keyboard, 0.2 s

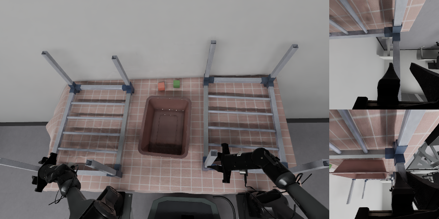R 112 817 131, -69 72 7, -9 0 -100, 20. L -584 770 108, -85 51 16, -19 0 -98, 49. Camera 941, -8 90 42, 100 9 0

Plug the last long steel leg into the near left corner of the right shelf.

R> x20
